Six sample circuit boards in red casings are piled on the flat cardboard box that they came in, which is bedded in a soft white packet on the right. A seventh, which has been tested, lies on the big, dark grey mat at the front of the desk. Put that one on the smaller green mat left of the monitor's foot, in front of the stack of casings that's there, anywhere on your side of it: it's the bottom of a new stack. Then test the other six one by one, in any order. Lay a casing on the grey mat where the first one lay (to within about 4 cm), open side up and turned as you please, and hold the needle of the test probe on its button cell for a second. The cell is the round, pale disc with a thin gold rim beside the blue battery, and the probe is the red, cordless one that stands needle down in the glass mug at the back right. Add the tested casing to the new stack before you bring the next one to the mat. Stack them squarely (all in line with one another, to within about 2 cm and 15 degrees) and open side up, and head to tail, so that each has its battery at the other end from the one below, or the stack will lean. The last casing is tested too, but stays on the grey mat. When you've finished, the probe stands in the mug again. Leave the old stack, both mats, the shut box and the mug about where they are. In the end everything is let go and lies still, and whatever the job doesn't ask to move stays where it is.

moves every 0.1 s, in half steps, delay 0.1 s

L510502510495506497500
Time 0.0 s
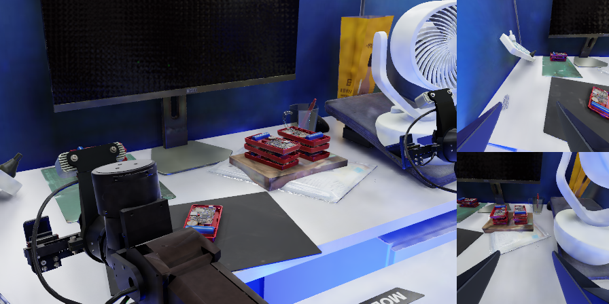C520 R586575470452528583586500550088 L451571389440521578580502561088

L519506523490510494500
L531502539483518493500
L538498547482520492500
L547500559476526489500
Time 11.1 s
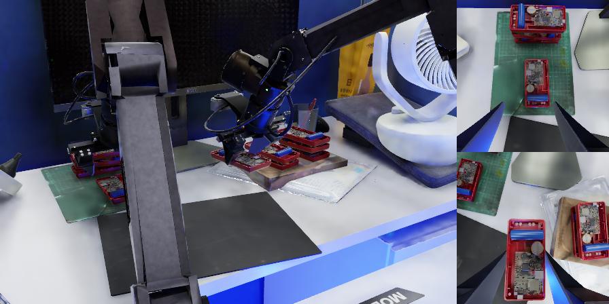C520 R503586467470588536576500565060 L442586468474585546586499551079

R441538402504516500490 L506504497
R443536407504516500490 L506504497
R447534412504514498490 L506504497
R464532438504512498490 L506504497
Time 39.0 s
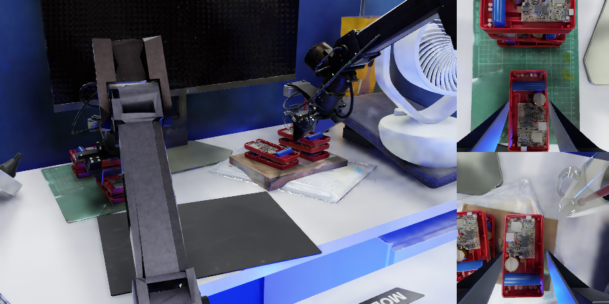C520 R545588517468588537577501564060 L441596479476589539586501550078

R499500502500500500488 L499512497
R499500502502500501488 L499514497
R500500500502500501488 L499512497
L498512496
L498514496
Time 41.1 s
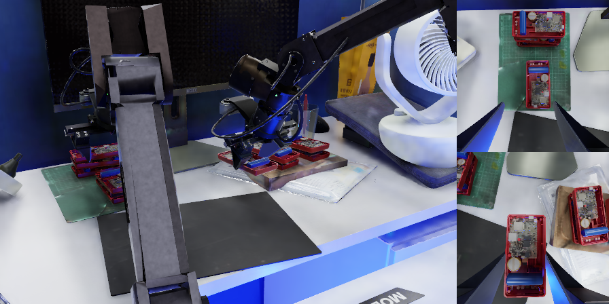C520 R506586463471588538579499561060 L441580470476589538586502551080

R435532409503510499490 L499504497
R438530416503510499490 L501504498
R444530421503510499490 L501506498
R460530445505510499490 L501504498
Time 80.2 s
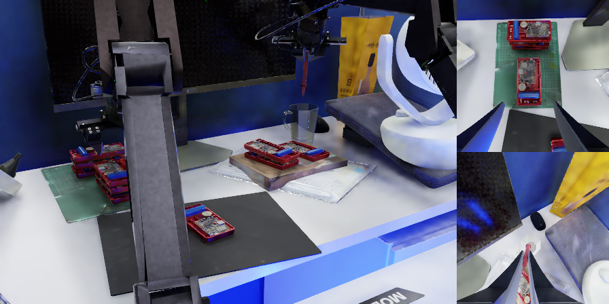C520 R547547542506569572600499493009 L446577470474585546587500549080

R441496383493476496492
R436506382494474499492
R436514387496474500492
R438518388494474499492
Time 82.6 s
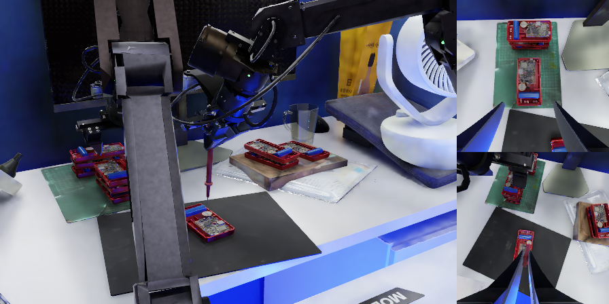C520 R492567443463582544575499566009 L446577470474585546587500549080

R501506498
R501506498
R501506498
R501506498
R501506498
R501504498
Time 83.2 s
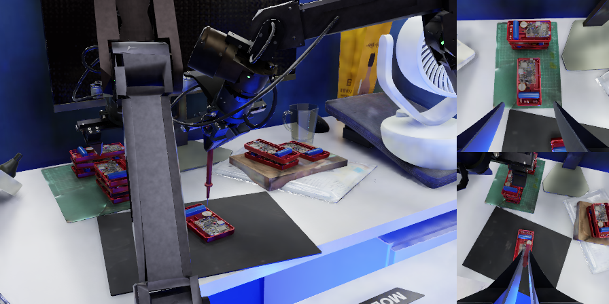C520 R492567443463582543575499566009 L446577470474585546587500549080

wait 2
R501512503
R501520503
R501526503
R498524503
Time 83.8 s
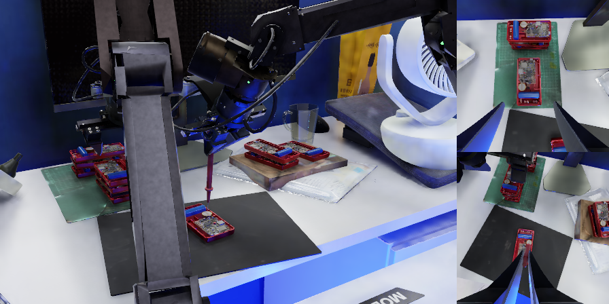C520 R492570443463582543575499566009 L446577470474585546587500549080

R497522505
R497520505
R495518504
R496518502
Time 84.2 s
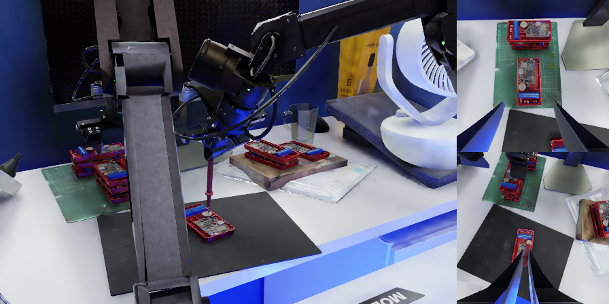C520 R492571443463581545575498566009 L446577470474585546587500549080

R497518501
R498518499
R500518500
R498518499
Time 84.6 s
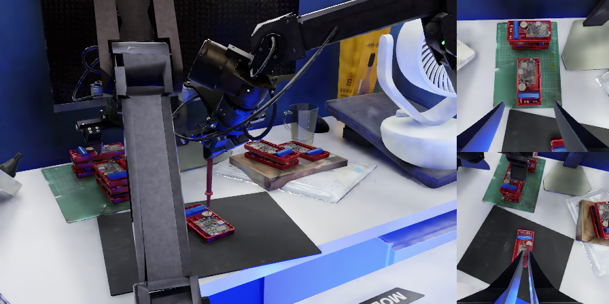C520 R492571443462581545575498566009 L446577470474585546587500549080

R498518499
R501518498
R501518498
R501518498
R501518498
R501518498
R501518498
R501518498
R501518498
R501518498
R501518498
R501518498
R501518498
R501518498
R501518498
R501516498
R501494498
R503470499
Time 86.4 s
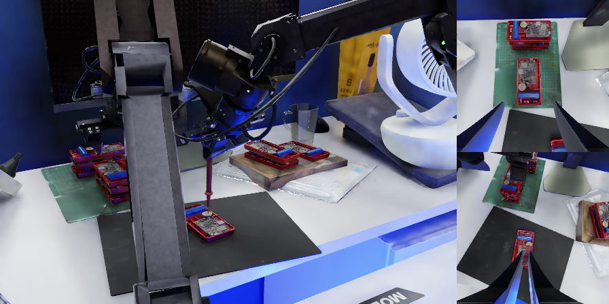C520 R491571443462581545575498566009 L446577470474585546587500549080

R518452522501504498492
R532438544506510501492
R554440582511518502492
R569440613516526505492
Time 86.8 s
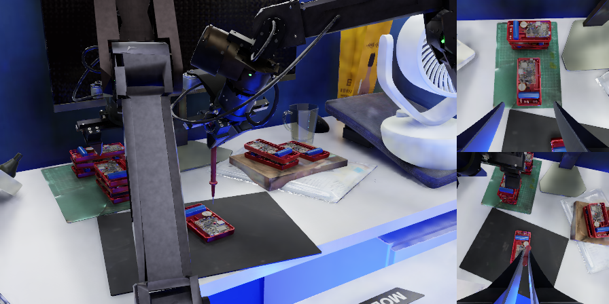C520 R495564450464581546578499562009 L446577470474585546587500549080

R578446626519530504492
R575450622519528504492
R573450618518526506492 L517502487
R572450620518528506492 L531502474500498500500
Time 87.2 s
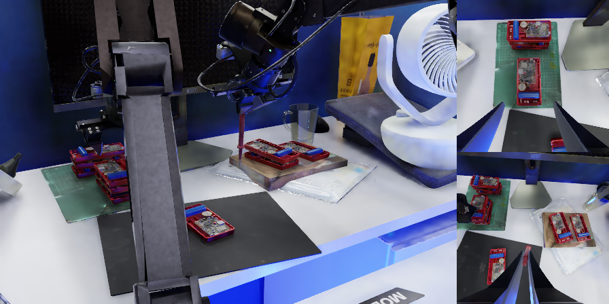C520 R510557474473576559589496546009 L446578469474586545587500549080

R571452622519528504492 L552500458
R573456623519528504492 L568496454503496502500
R573458623519528504492 L582502441503494502500
R573460623519528504492 L587508433503494502500
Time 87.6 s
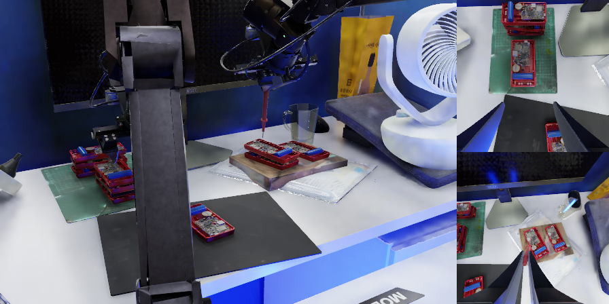C520 R523551497483570569596495528009 L459578459473586544586501550080

R573462623519528504492 L588514431504494500500
R570466623519528504492 L590516432504492500500
R568470622519528504492 L586518434504492500505
R566470621519528504492 L578520436503492502505
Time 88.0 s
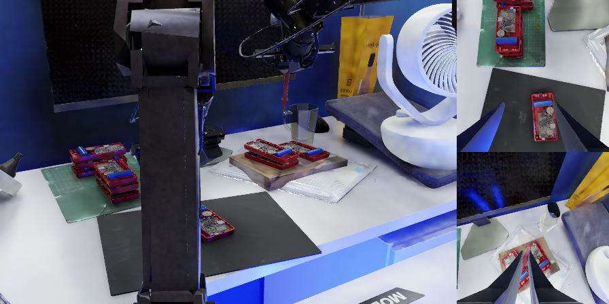C520 R536547520494563577599497510009 L479581445472585544586501551082

R559474606517526503492 L562520448502492501505
R551482592513522501492 L550518457502492501500
R540490567511516502492 L535514467502492501500
R527494550509512501492 L527512474502494501500
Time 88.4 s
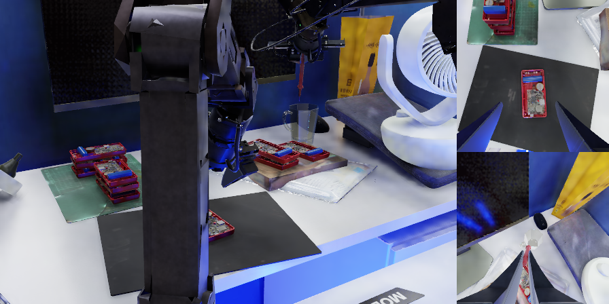C520 R546546538505558581600498495009 L490585436471585544585501553086

R519494534509508501492 L518510480
R516496525507508500492 L513508482
R510494515504506500492 L505504491
R507492508 L498502496
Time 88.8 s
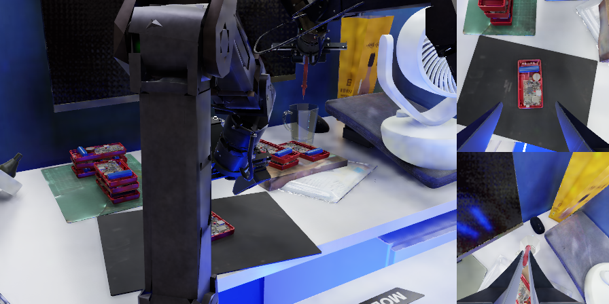C520 R548548543508556582600499492009 L494586433471585544584501554086

R505486503 L497500498
R504486500 L497500498
R504488500 L495502497
R504488500 L495502497
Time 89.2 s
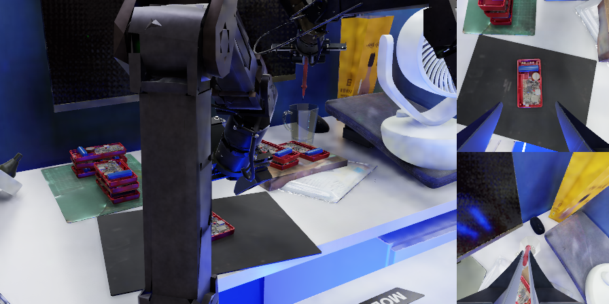C520 R548547543507556583600499492009 L494586433471585544584501554086

R506488501 L495502497
R506490501 L497500498
R504490500 L497500498
R504490500 L497500498
R504490500 L495500497
R504488500 L495500497
R504490500 L497502498
R504490500 L497502498
R504490500 L497502498
R507510504 L497502498
R507532508500502500492
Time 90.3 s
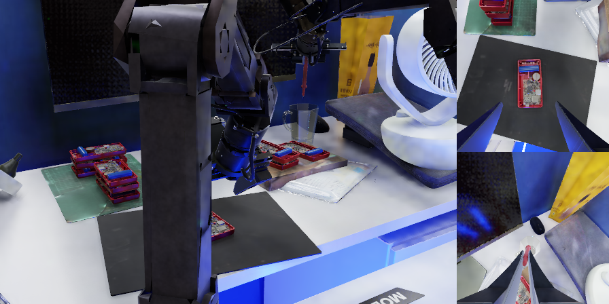C520 R548549544508556582600499492009 L494586434471585544584501555086

R506560513497500501492 L491520508
R504572516496500502492 L485538519502498501500
R503576518495500501492 L480556527503500502493
R502568517 L478564534503502502493
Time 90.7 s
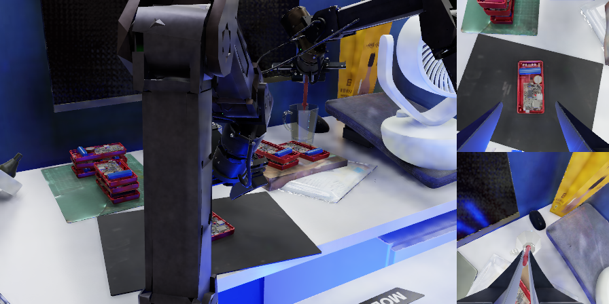C520 R549564545508560579600498492009 L491592436469584544583501556084

R500546512501502503492 L483552534503502502495
R499532509 L488542528
R499518506 L493530519
R500514504 L494526515
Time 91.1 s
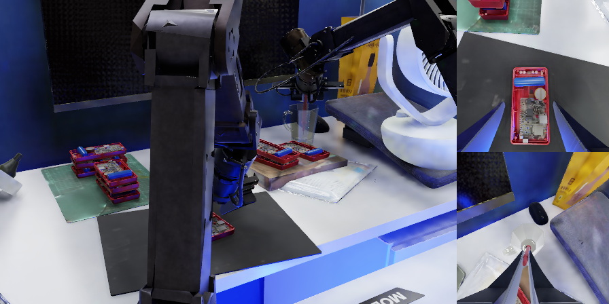C520 R549573547508561579600499491009 L488600441468583545582501557079

R501506503 L498516508
L502508504
R502494501502500501524 L503504502499502497468
R502494501500500500524 L504506500499502497468
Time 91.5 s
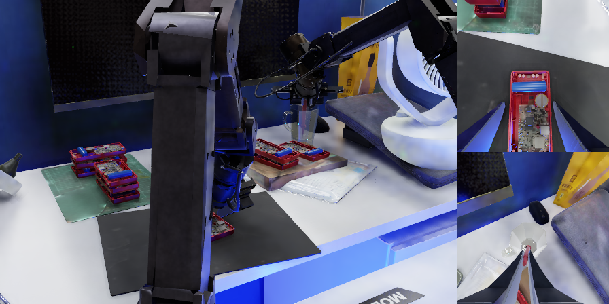C520 R549575547507561579600499491014 L487602442468583546583501556066

R502494501500500500517 L504504500499502497481
R502492501 L501504498498502499489
R502492501 L501506498498502499489
R502492501 L501506498498502499488
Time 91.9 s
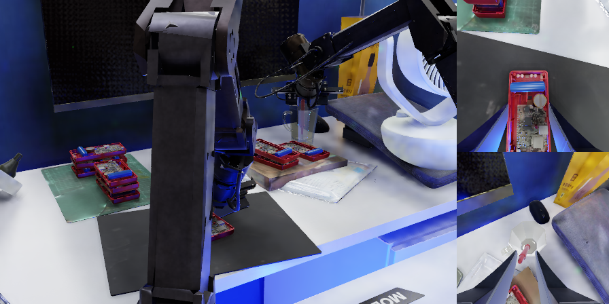C520 R549575547507561579600499492031 L487602442468583546583500556060

R502492501 L503504499
R502492501 L503504499
R502492501 L501506498
R500478484 L501486498
R499462469 L502466501
R496450447499496497500 L493444512
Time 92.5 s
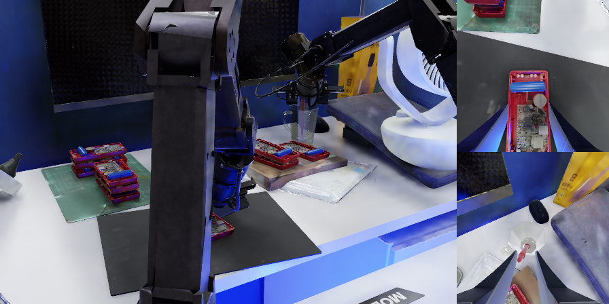C520 R550572545508562578600499491031 L487600441468584545583501556060

R486450432497488498500 L486432524499502497490
R479480421489472496500 L464438546495504497490
R472506417481460493500 L449446565492508498490
R466520416477452491500 L435462580490510497490
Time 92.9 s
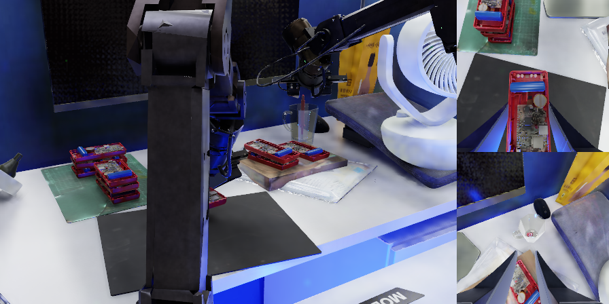C520 R546567531497566575600497506031 L481587451470584545583500556060

R462520414478450490500 L435472585489510496490
R463518412478448490514 L438478584489510496490
R463518412477448491514 L441482579490510497490
R465518413477450491525 L451490564491510495490
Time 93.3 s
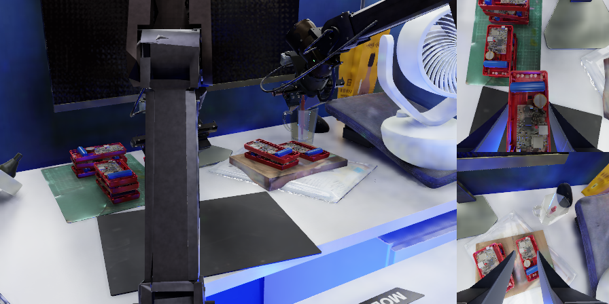C520 R539571515480577560593495537043 L467582469473587542585501553060

R466518416477452491518 L461494551493508496490
R471516426482458492521 L474496538493508496490
R479512437483464493512 L480496530495506497490
R486508453489474496512 L487498523497506498490
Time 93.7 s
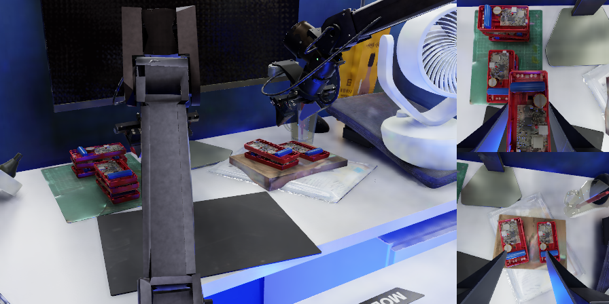C520 R534574502470585543580498560071 L460581478475588540586501551060

R487506462490480497507 L489498519
R490502473494484499507 L497498510
R492502477494486499500
R494498487498492499500
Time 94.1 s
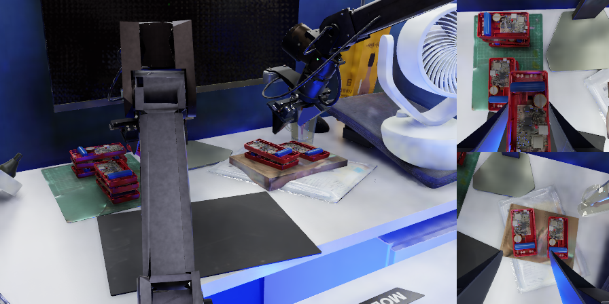C520 R532576497468587536574499568080 L458581479475589539587502550060

R496498491 L502498504
R498496496 L502498504
hold
hold
